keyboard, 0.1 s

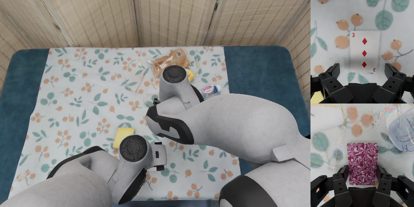R 49 847 314, 0 100 1, 97 0 -25, 52. L -61 838 96, 0 100 1, 8 1 -100, 85. Camera 863, -1 92 38, 100 1 0

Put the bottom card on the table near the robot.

R> x13 L> a8 r18 s1
